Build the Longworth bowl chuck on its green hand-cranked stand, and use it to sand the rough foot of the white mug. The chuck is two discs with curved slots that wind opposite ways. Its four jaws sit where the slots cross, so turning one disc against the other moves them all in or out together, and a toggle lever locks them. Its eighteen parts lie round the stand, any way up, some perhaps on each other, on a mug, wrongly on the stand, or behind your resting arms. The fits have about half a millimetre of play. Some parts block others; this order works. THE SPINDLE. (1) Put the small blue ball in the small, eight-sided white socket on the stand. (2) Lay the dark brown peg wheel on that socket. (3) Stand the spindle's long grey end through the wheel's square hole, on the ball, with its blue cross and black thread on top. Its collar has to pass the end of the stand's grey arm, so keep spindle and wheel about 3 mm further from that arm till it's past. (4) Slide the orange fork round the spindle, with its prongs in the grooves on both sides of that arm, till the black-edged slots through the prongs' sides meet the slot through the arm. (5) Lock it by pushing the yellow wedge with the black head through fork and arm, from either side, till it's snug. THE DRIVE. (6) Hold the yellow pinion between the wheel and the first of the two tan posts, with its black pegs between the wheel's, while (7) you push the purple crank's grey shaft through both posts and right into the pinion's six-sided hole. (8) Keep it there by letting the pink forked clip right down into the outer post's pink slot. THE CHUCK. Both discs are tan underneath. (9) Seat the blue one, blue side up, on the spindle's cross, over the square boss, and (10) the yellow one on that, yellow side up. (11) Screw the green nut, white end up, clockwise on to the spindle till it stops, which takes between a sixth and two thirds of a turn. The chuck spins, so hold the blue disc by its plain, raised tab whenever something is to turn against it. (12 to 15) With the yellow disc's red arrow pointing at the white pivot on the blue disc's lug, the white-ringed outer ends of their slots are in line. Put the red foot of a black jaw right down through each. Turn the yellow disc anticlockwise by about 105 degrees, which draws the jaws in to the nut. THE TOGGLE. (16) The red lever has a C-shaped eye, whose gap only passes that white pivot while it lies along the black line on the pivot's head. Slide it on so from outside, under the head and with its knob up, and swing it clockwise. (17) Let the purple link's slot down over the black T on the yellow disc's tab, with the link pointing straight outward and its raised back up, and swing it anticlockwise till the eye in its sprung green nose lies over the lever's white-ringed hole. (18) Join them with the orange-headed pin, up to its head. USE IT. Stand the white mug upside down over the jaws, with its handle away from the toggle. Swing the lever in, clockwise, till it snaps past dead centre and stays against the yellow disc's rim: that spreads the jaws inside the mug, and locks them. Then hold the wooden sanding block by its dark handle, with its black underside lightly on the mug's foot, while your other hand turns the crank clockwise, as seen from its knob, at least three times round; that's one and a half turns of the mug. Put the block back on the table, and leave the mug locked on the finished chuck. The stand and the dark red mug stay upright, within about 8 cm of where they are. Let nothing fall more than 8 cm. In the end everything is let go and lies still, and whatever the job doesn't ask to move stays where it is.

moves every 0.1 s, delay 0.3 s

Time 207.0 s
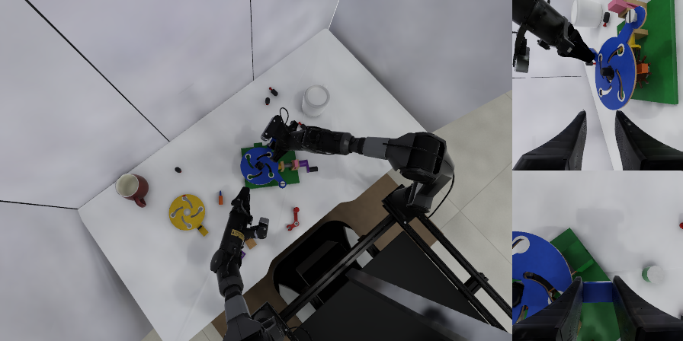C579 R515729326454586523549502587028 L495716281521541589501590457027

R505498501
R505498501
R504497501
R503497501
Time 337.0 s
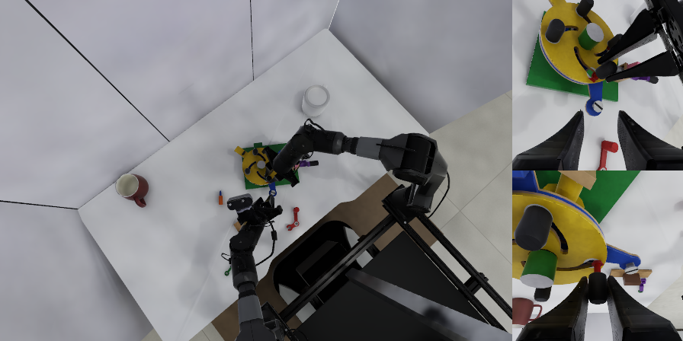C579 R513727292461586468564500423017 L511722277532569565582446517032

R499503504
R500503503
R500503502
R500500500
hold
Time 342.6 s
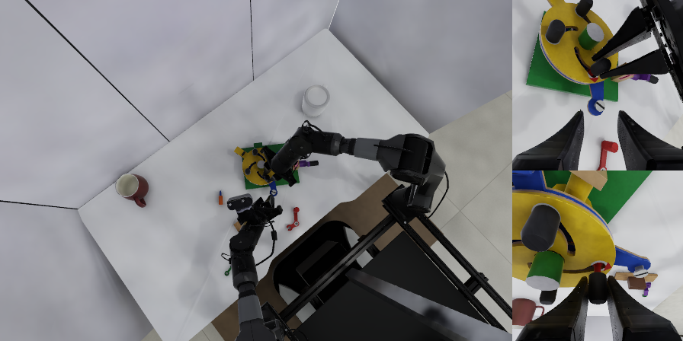C579 R512728293461587471563503423017 L511722277532569565582446517032

R502510500
R503510500
R503510500
R503510500
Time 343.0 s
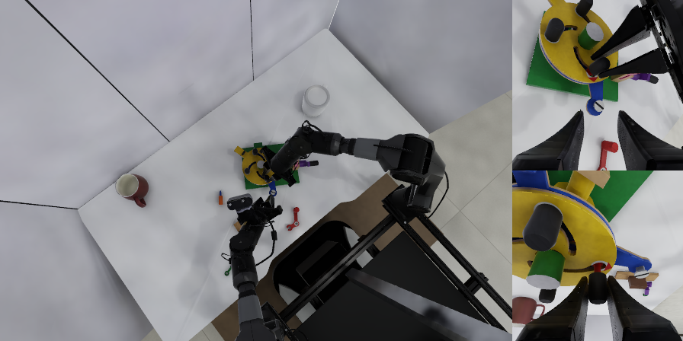C579 R511728293460587471563503423017 L511722277532569565582446517032

R503509500
R502508500
R503507500
R503507500
R503507500
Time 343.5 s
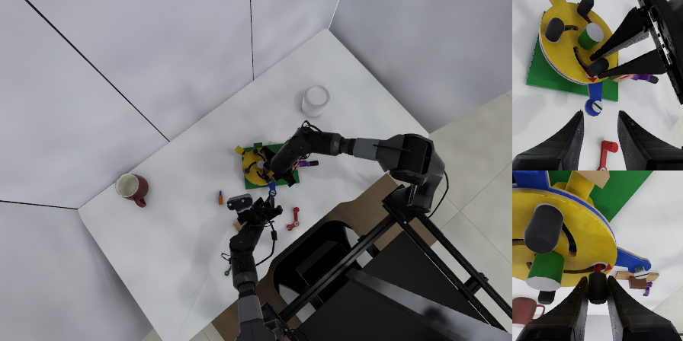C579 R511728293460587470563503422017 L511722277532569565582446517032

R500500500500500500490
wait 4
R501500500
R501499499
R501498499
R502498499
R502497499
R502498499
R502498500
R503499500
R503499500
R502500500
R502500500
R502500499
R502500499
R502500499
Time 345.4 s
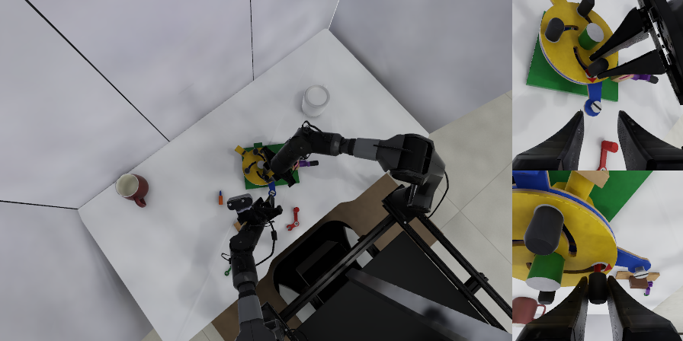C579 R511728293459586471563503422017 L511722277532569565582446517032

R502500499
R502500499
hold
R501499500
hold
R500497500
R499496500
R499496499
R499494499
R499495499499500501490
R499495499
R500495498
R500496498
R500496498
R499496498
R499496499
R499496499
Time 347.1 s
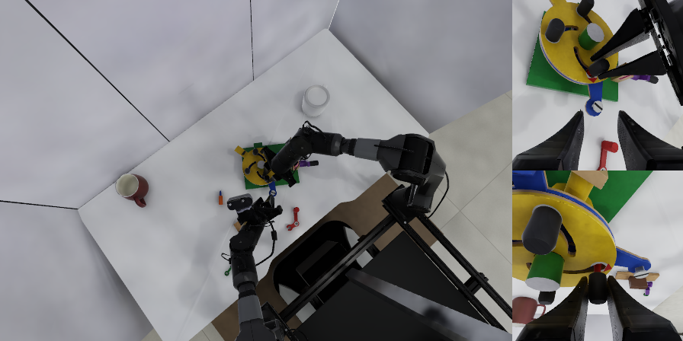C579 R512728293459586471563503422017 L511722277532569565582446517032

R499496499
R499497499
R499497499
R499497499
R499497500
R499497500
R499497500
R498498500
R498497501
R499498501
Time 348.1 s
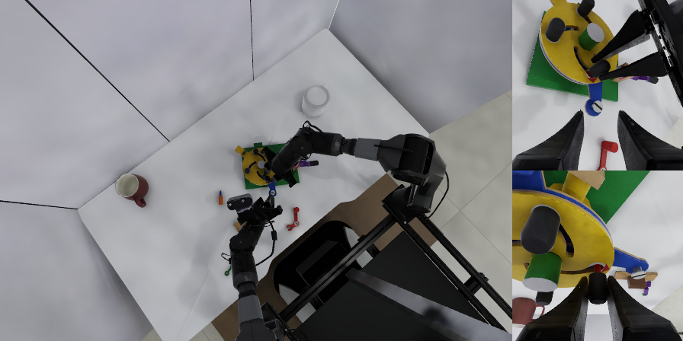C579 R512728293459586470563503422017 L511722277532569565582446517032

R499498501
R499498500
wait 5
R500501501
hold
R501502501500500499490
R501503501
R501503501
R501504501
R501505501
R500506501
R501507501
R501509501
R501510501
R501511500
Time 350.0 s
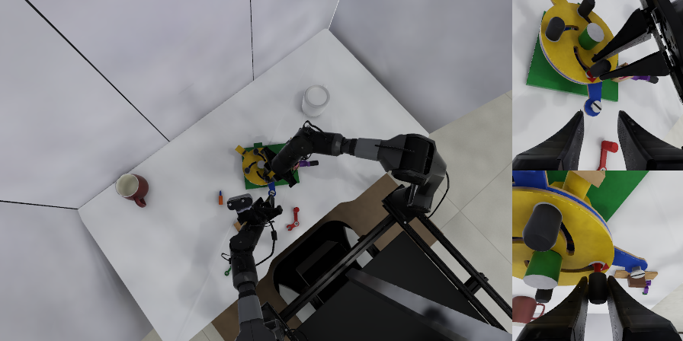C579 R512728293459586470563503422017 L511722277532569565582446517032

R501511500
R501511500
R501510501
R501509500
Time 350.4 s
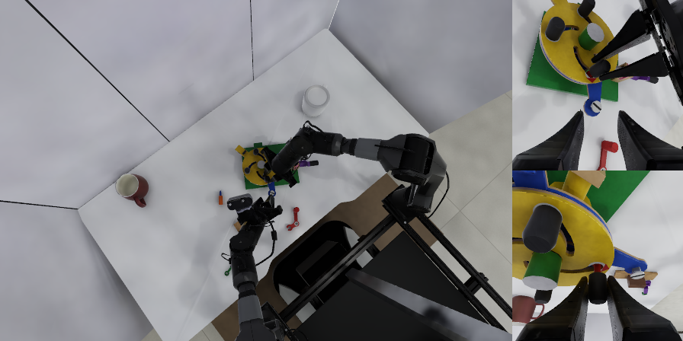C579 R512728293459586470563503423017 L511722277532569565582446517032

R501509500
R501509501
R501508500
R501505500
R501502500
